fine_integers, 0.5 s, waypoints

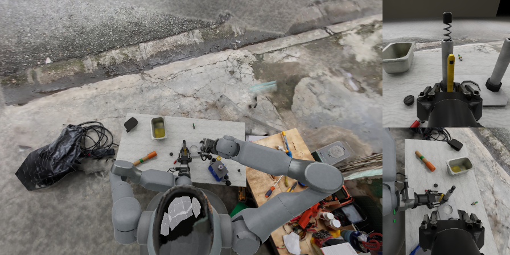R 398 -39 478, 23 39 -89, 97 -14 19, 52. L 453 54 254, 88 8 -48, 10 -100 0, 34. Camera 61 -6 1553, 39 2 -92, 8 -100 1
39811,-3907,47821,-21758,-19608,-6719,5239,45315,5381,25407,-26567,-1299,-15819,3400

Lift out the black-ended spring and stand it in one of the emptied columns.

43968,2564,46198,-20134,-22289,-3121,3927,45319,5375,25408,-26565,-1295,-15822,0
